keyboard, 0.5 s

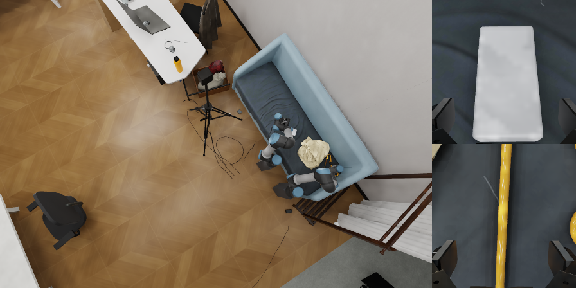R 1358 2563 131, 0 100 0, 96 0 -29, 76. L 872 2478 658, 59 78 -22, -36 0 -93, 85. Camera 3077, 0 98 18, 100 0 0

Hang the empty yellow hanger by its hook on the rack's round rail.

R> f4 w2 x23
